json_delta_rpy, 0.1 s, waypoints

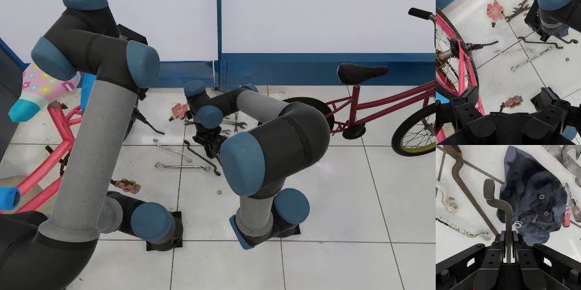R 323 15 88, -31 -13 -94, 39 -92 0, 8. L 333 233 470, 1 0 -100, -64 -76 -1, 85. Camera -178 18 1054, 46 -3 -89, -10 -99 -2

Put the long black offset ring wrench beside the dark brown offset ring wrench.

{"right": {"position": {"x": -119.9, "y": 62.4, "z": -7.8}, "rotation": {"roll": -0.5, "pitch": 0.5, "yaw": -0.5}, "grip": 0.00}, "left": {"position": {"x": -0.1, "y": 0.0, "z": 0.1}}}
